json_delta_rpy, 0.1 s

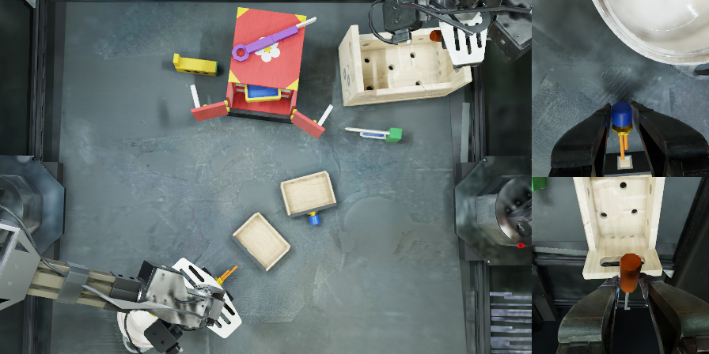R 281 -302 196, 1 -14 -99, 100 8 0, 16. L -145 89 30, -3 3 -100, 73 69 0, 17. Camera 3 4 952, 7 -2 -100, 0 -100 2

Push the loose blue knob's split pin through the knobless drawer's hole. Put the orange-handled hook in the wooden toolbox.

{"right": {"position": {"x": -2.4, "y": 15.2, "z": 5.3}, "grip": 0.00}, "left": {"grip": 0.00}}
